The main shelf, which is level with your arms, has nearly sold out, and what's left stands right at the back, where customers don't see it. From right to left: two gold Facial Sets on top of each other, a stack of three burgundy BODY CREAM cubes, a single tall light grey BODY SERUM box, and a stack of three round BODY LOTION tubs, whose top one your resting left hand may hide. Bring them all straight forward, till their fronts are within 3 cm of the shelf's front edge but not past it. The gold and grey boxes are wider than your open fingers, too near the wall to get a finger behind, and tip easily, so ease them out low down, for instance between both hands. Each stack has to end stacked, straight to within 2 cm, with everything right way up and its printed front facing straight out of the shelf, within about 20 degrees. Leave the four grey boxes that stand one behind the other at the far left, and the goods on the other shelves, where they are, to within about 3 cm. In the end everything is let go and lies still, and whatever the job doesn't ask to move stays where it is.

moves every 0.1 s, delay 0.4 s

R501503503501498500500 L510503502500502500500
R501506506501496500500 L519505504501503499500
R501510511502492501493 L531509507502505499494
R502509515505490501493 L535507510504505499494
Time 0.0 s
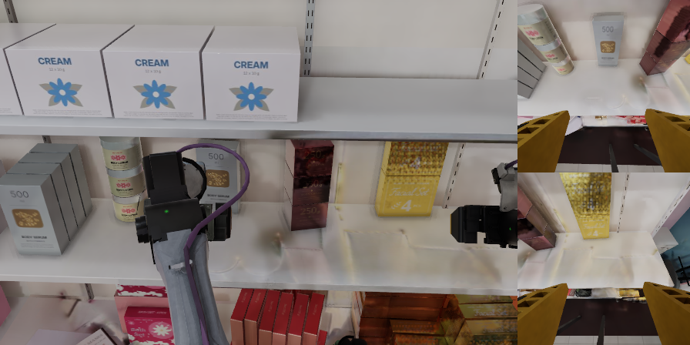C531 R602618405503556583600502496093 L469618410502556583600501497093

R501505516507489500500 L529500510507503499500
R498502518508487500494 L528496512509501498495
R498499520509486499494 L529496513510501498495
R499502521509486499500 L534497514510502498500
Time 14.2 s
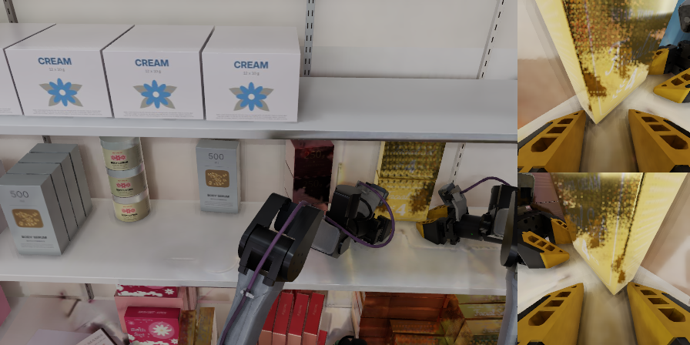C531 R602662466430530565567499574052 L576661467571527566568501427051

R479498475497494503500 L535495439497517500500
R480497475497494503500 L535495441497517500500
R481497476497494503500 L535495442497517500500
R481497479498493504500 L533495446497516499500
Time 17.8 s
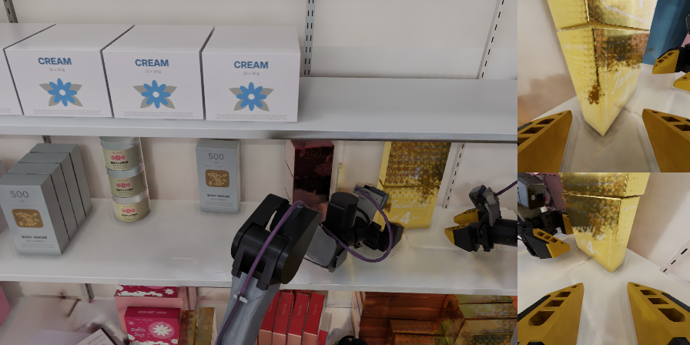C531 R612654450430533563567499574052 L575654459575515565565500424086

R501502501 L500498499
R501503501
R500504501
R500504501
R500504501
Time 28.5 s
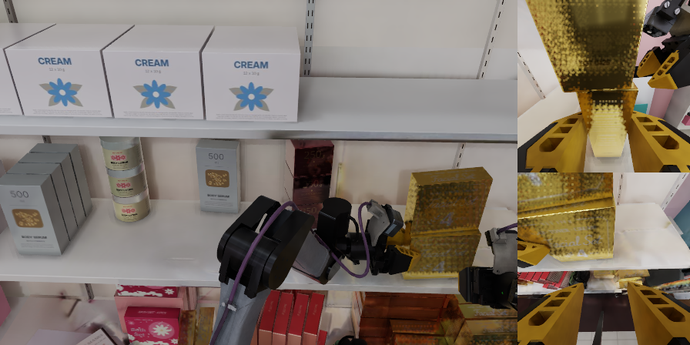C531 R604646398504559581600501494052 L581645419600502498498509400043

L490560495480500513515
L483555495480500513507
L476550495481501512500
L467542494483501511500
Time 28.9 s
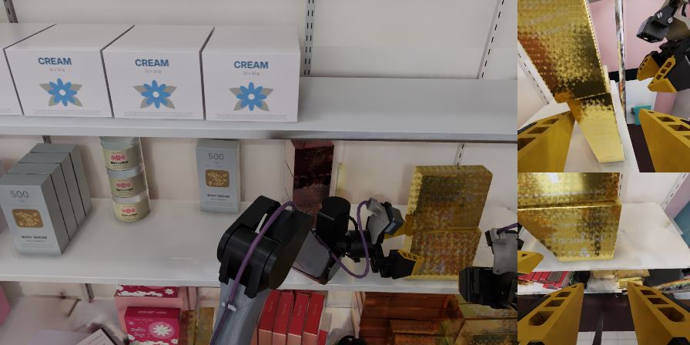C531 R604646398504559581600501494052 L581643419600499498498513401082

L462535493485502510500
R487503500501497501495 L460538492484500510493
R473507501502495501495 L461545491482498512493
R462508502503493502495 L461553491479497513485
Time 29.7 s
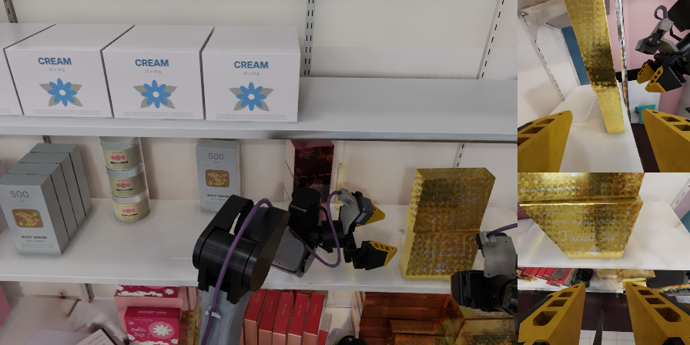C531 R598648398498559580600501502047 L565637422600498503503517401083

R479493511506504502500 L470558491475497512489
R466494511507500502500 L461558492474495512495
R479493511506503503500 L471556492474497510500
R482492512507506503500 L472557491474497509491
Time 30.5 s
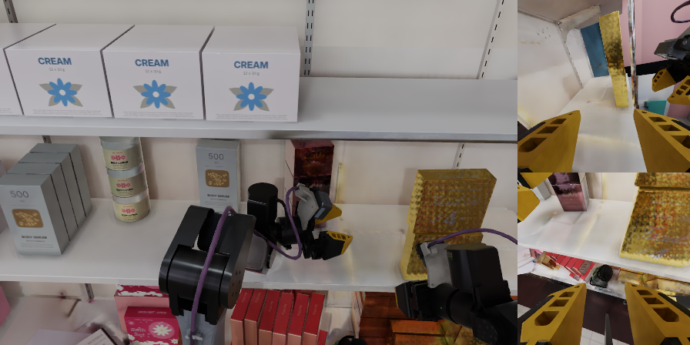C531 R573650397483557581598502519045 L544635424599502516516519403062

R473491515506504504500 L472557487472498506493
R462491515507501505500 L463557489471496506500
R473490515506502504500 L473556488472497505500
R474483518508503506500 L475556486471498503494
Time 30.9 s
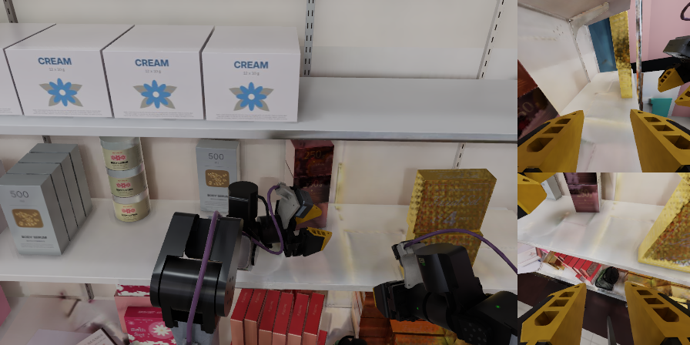C531 R562651398479556580597502524045 L534635426597505523522519404054

R468478519509502507500 L473554486472498502494
R456478520509499507500 L465552488472496502500
R453478523509498508500 L462549489473495501500
R454479525509498508500 L465545489474496500500
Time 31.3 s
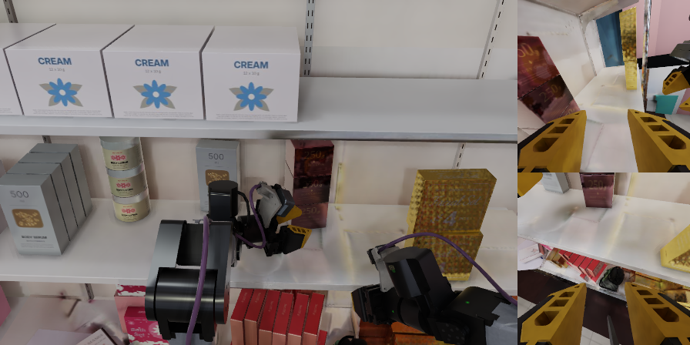C531 R553655399477557579596500528045 L524635428595509530528519406047

R453476526510498509500 L466542489474497499500
R451476527510497510500 L466541489474497498494
R451477527510497509500 L467542488474497497494
R451479528510496509500 L469546487473497495500
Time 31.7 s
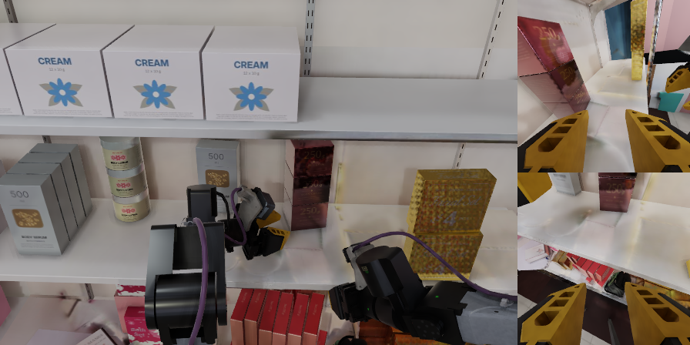C531 R541656402473556578594499533045 L511638430591513538536518408043

R451479529509495508500 L470550487471497493500
R451480530509494507500 L470551489470497491500
R450481529509493507500 L471549489471496490500
R449484529508491507500 L473547491472496489500
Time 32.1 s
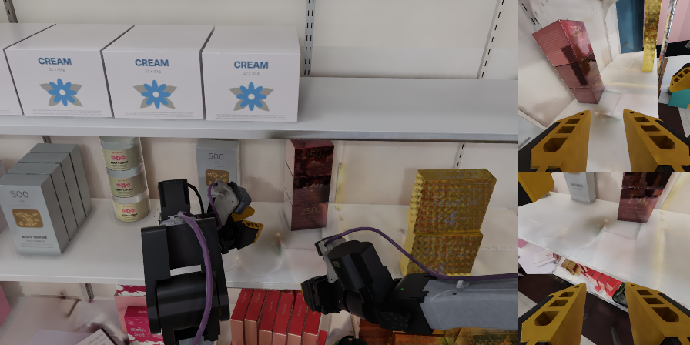C531 R528656407467553579593501538045 L497636433587518547543523412038

R449487530508490507500 L475546492473496488500
R449487531507490507500 L475546495473495487500
R453488535507490506500 L477547499473494487500
R456489538507490506500 L478548503473493487500
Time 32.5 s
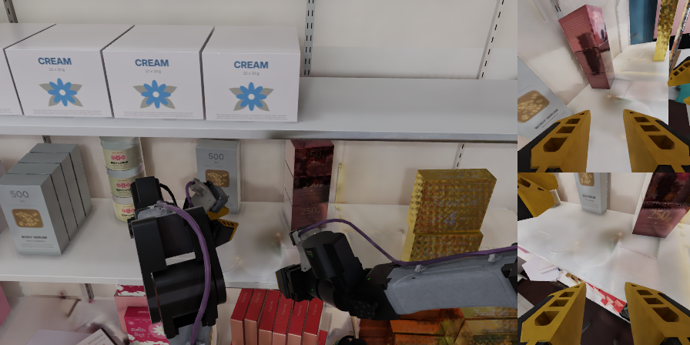C531 R515655415463548579591501542045 L484638436581523554549523416038

R459491540507490506500 L479549507474493487500
R466494544507491505500 L480551512474491487500
R470495547506492505500 L481553517474490487500
R473496548506492505500 L482553521475490487500
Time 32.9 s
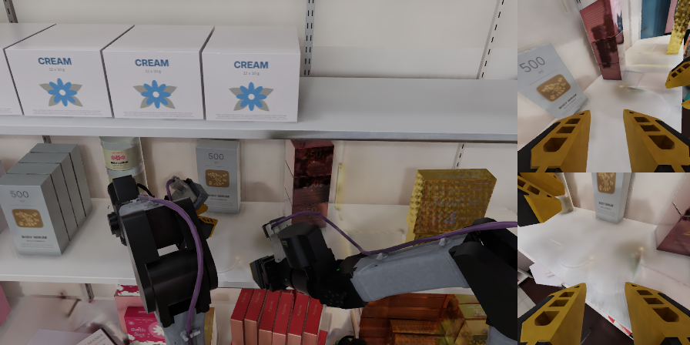C531 R502655423455545577587501550045 L473639440577524560555524420038

R477496549506492505500 L484554526476489487500
R481499548506492504500 L487556528476489488500
R484500545505492504500 L491557526477490488500
R487499534505493503500 L496556518477492488500
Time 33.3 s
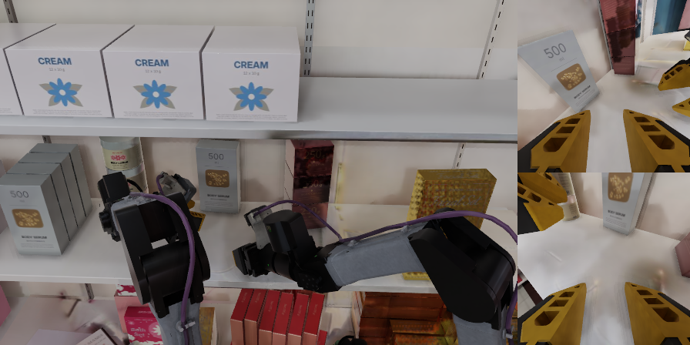C531 R492656435449542575583501555045 L465640447572526565561523424038

R489499530504494503500 L501558514477494488500
R491500527504494503500 L504559512477495487500
R493501527503495503500 L504561512478496488500
R496505525503496502500 L504563509477496488500
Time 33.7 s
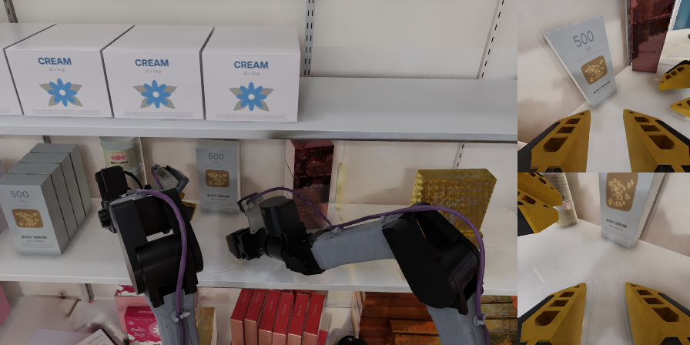C531 R488656448445539574581501559045 L459641457565526572568522430038

R497505522502496502500 L504563507477496488500
R496504517502497502500 L504561502477497488500
R497504516502497502500 L505562501477497488500
R497504517502497501500 L506563501477498488500
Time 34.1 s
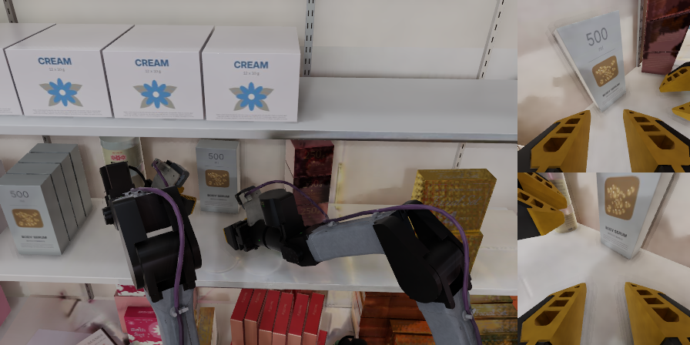C531 R486656454442536573578501562045 L458641463562525574571522433038

R498505519502498501500 L506565502477498488500
R499506520 L506566503477498489500
R500508517 L506566501477498489500
R500508514 L506565499478498489500
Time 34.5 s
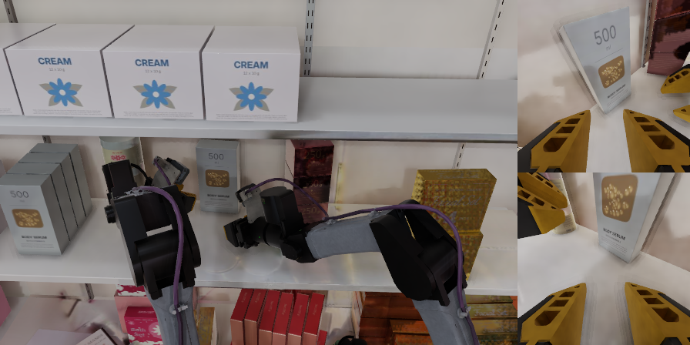C531 R486656456440536572577501563045 L458641466560525576573522435038

R500509511 L506564496478499489500
R500508510 L506565495477499489500
R500508510 L506566494477499488500
R500508510 L506566494477499488500
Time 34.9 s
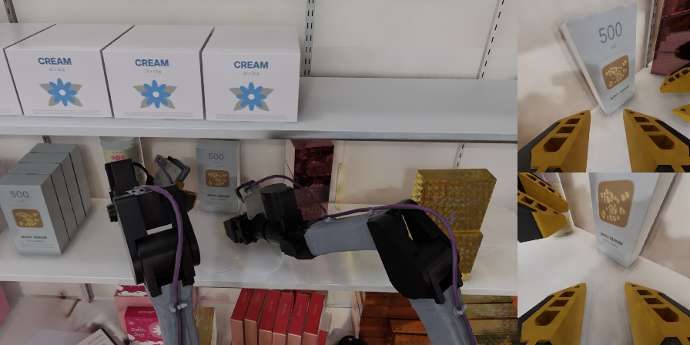C531 R485656459440534572577501563045 L458641468559525577574522436038

R501507508 L506562494478499489500
R500504505 L506553492481500491500
R498498502 L506539490484500493500
R497495500 L504524491489500495500
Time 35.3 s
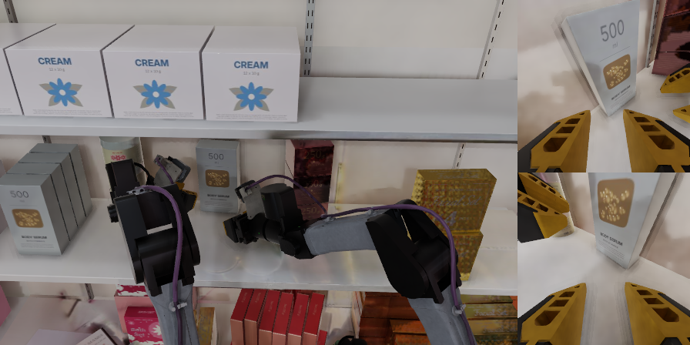C531 R485656460440534572577501564045 L458643469559526577574520436038

R498496500 L503512494493500497500
R499498500 L502505497497501498500
R499498500 L501503498
R499498500
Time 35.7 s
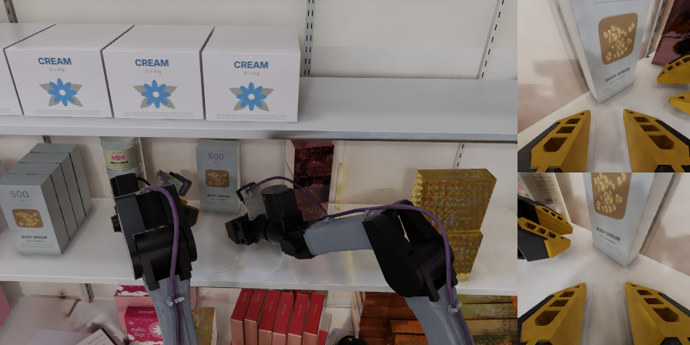C531 R486659462439535571577501564045 L459655468560532573576506435038

R499498500
R499498500
hold
hold
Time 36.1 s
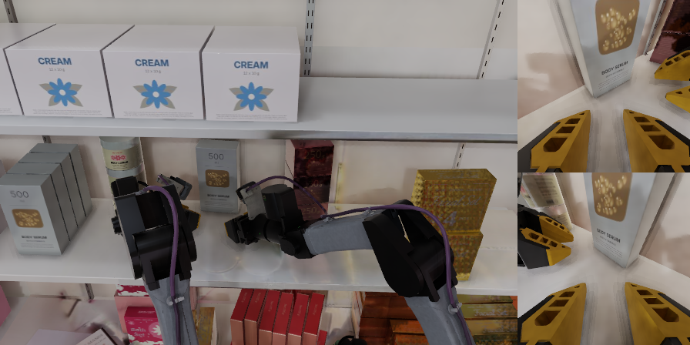C531 R486658462439535571576501564045 L459657467561534572576501435038

L501498500
L501498500
L501498500
L501498500
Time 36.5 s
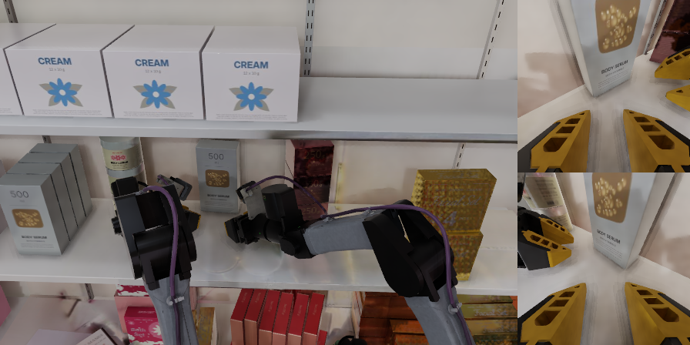C531 R486658462439534571576501565045 L459657467561534571576501435038

L501498500
R502504506 L504501505
R504508512499502499500 L507504509
R504511519 L508506518
R507513526 L506505526
R508515528 L503501534502498501500
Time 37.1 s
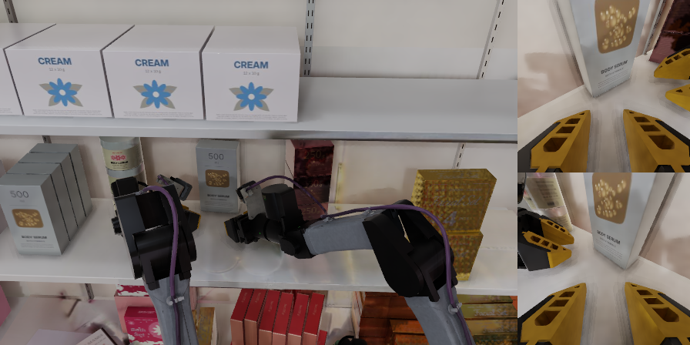C531 R486658462439534572576501565045 L459657466561534571576501435038

R508516528 L500496539504497502500
R496516520497498498500 L500496535503496502500
R484515514497495499500 L501498530502496503500
R479514506496494499500 L504499520501496502500
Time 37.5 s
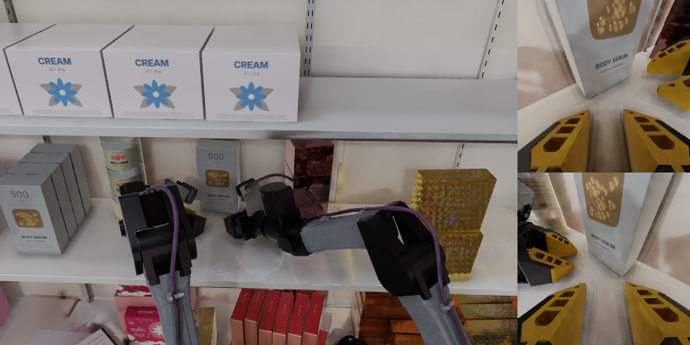C531 R485659468440532573577501563045 L463662470564535568574498432038

R480514501496494498500 L507501514500497501500
R483514496495494498500 L513501508500500500500
R480513492496493498500 L520501505500503499500
R478512487496491499500 L526501503500506498500
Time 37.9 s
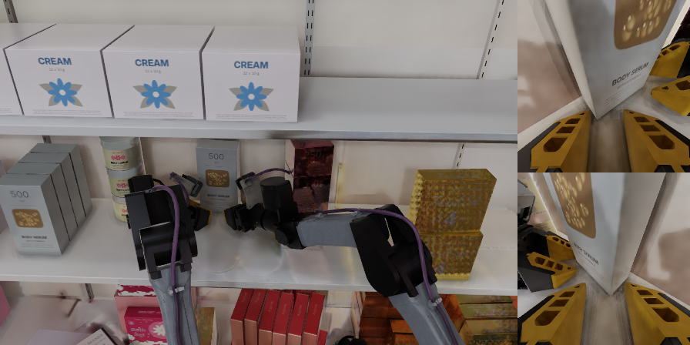C531 R483659477439529574577501564045 L465662478565533569573499432037

R476511483496490499500 L532501501499508497500
R478512478496490499500 L534501498499508496500
R480513473496489499500 L536502495499508496500
R480514464495488499500 L539504489498508496500
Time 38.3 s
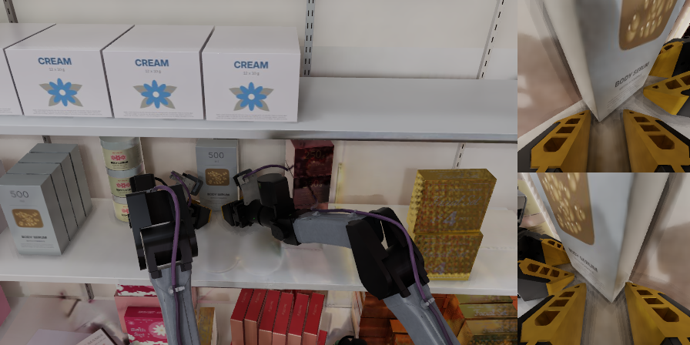C531 R482659481439529574577501563045 L465662479563533570575500433037

R480516455494486499500 L541505483497508496500
R479513447493486498500 L541507476495509496500
R477508443493487499500 L539507471494509495500
R473507440493488499500 L534508469494509496500
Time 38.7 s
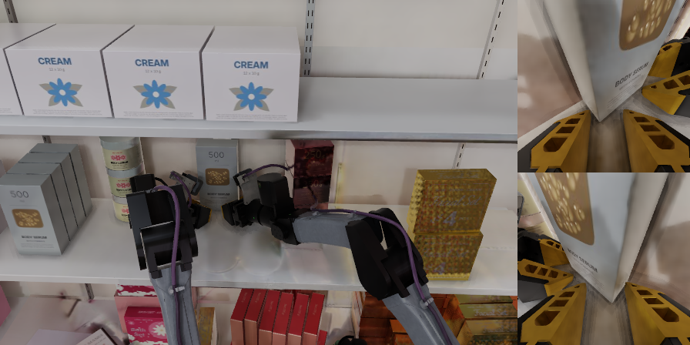C531 R482660481439528574577501563045 L465662480563532571575499434037

R469507439493488500500 L530508467494508496500
R464507438493488500500 L524508467494508496500
R460506436493488500500 L520508466494508495500
R457506436493487500500 L517508468494509495500
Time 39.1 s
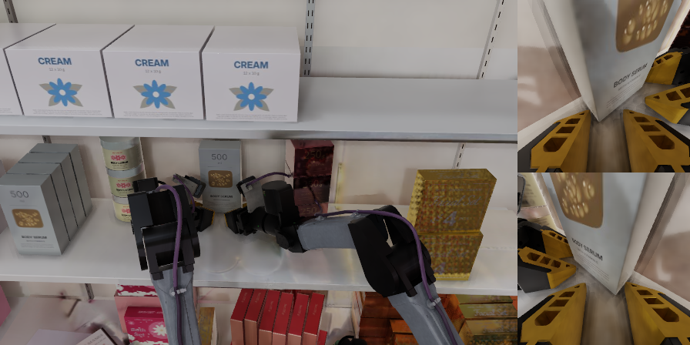C531 R485662476438529573576500565045 L467662476563531572575500434038

R456506437493486501500 L515508468494509495500
R457506441493485501500 L516508471494509495500
R458506445493485501500 L517508473494509495500
R468507455493488500500 L515507479495507497500
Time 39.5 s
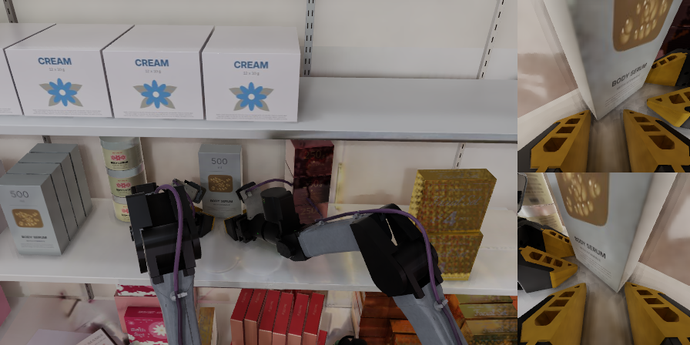C531 R484662469440529575578499563045 L467662471562531572575501434038

R476508464493491499500 L511506484496505498500
R486510471493494498500 L506505488497502500500
R494511478493498497500 L500505491498500502500
R509509478493498497500 L494501497498500502500
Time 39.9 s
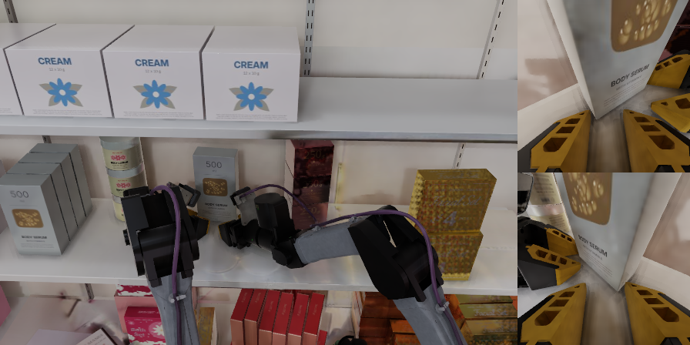C531 R482662465441529575578499562045 L464662468562531572575501434038

R523506478493498497500 L487498504498499503500
R523507480493498497500 L489498505498500503500
R518502489495498499509 L488496503
R512498497497498500509 L488493499
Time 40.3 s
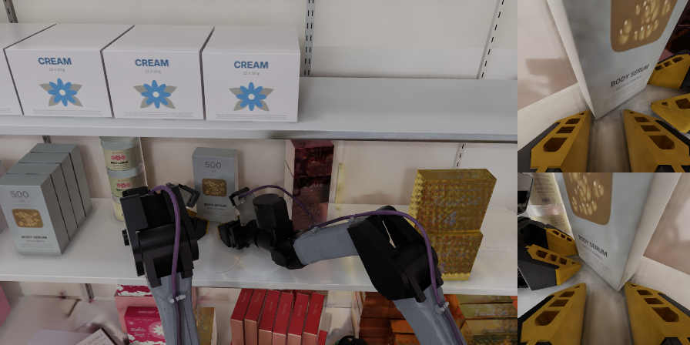C531 R481662464441529575578499562045 L464662467562531572575501434038

R512492504499497502523 L487490496
R512486509502497504518 L485486493
R508483512504496505521 L485484492
R502480512506495507513 L485481492
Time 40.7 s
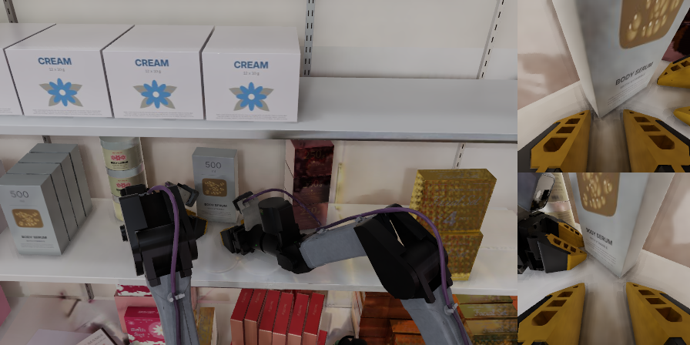C531 R484662459439530573576499565051 L463663468563534570574500433038

R497480511506494507507 L487480492
R496487508505495505500 L490479494
R497495507503496503500 L491478494
R497499507503497502500 L491476494502498502500
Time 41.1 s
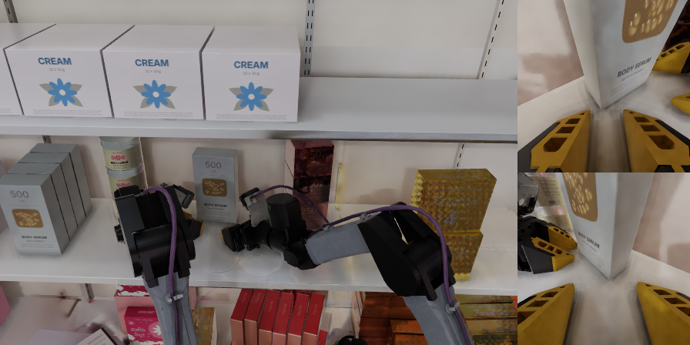C531 R486660462436528572575501566080 L460663466563534570574499433038

R497499508503497503500 L490475494502498502500
R498499508503497502500 L491475495502498502500
R499498507503498502500 L492474495502498502500
R498497508503498502500 L492473495503498502500
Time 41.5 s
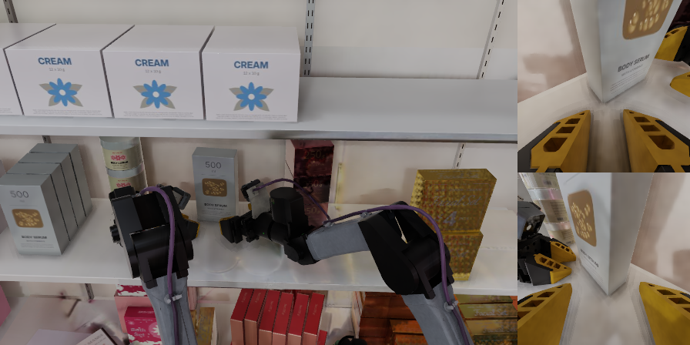C531 R485655465432520570572502569083 L459663464563534569574499433038

R499498506502498502500 L492473496503498503500
R501499504 L493473498504499503500
R503501503 L494473499504499503500
R503501503 L495473500505499503500
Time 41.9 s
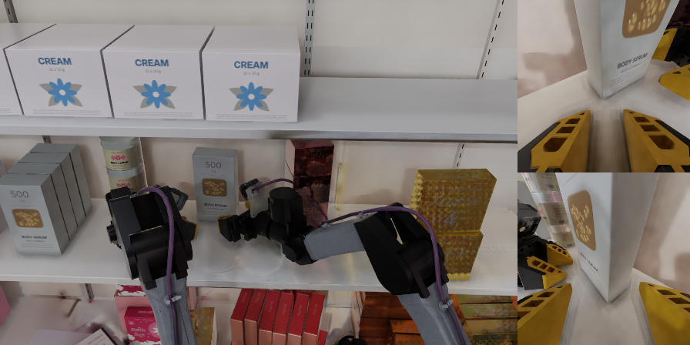C531 R483655467430517569570501571083 L458663463563535569574497433038

R503502503 L495473500505499503500
R503502503 L495473500505499503500
R503502503 L495475500505499503500
R502502502 L496481501504499503500
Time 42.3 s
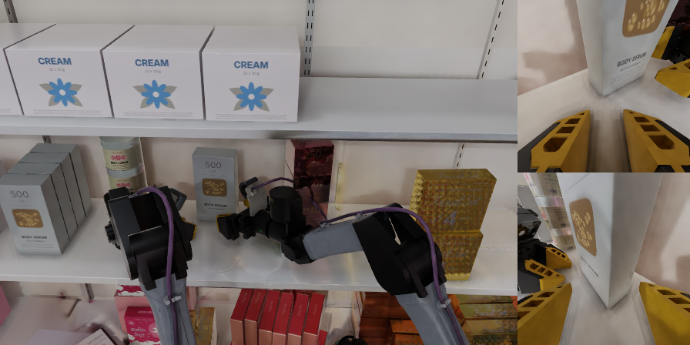C531 R482654467429515569569501572083 L457663462563536569575496434038

L498492501
hold
L500505500
L500505500
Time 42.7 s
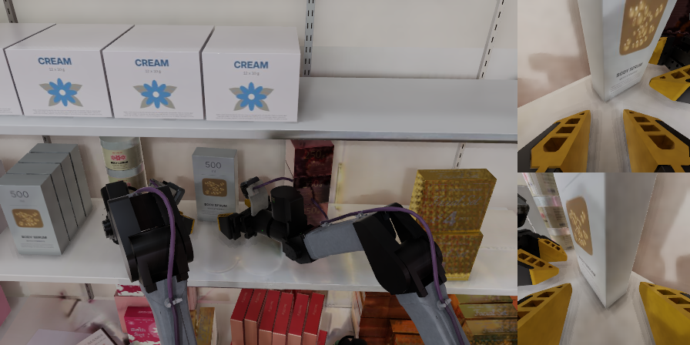C531 R483655468429515569569501572083 L456657462562534571575500434038

L500504500
L500504500
L500504500
L500504500
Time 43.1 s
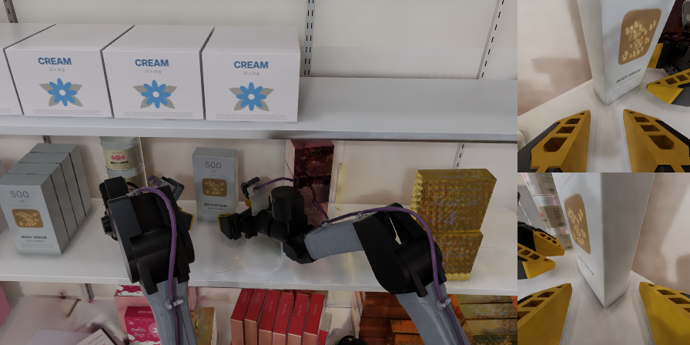C531 R483655468429515568569501572083 L456655462562534571575501434038

L500504500
L500504500
L500504500
R496499503 L498503494500498500500
R493499507500498500500 L496501487501495499500
R490500511500495500500 L490497476502490499500
R489504512498493499500 L483486470506485500500
R491510511497493497500 L475476472510480502512
R493514509495493496500 L471473477512477502512
R497515504495495495486 L468477485512476502517
R499515500495496495486 L465480491511475501511
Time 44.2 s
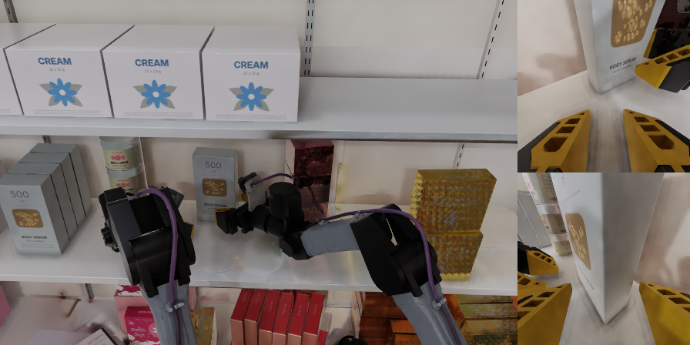C531 R480652471426510567567501574083 L455659456559535573578497438037

R501514498495498496491 L463481496511474501518
R501514498495499496500 L462481499512473501513
R501514497495499496485 L462480501512473501527
R501513496495499496485 L462479503513473501521
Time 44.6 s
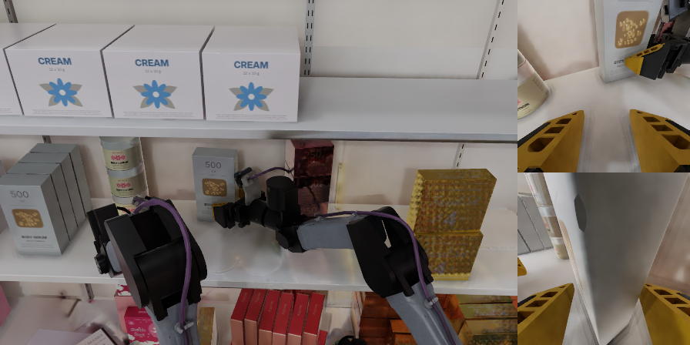C531 R478651474423509563563501578074 L448655446542531585590500456057

R501513496496500497479 L463478505513472502511
R502512496495501497486 L465480506514471502500
R502511496495501498477 L469484511513471501500
R502511496495501498482 L473488515513471500500
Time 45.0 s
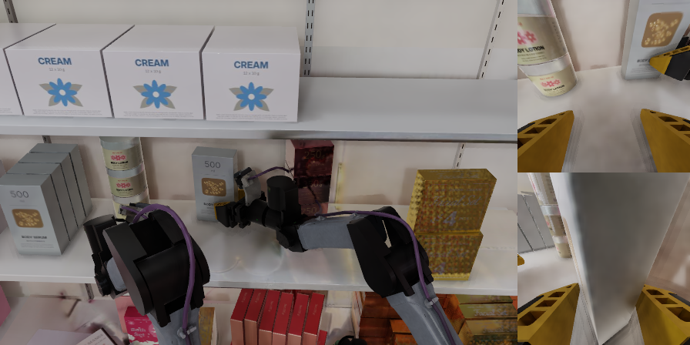C531 R477652474422510561562500579060 L440656445521526594597501478087

R503501496497501499482 L477495526512472500500
R503490496498502500482 L476501532511473499500
R503478497499502501490 L475499534510477499500
R503466497501502502490 L473488534512481501500
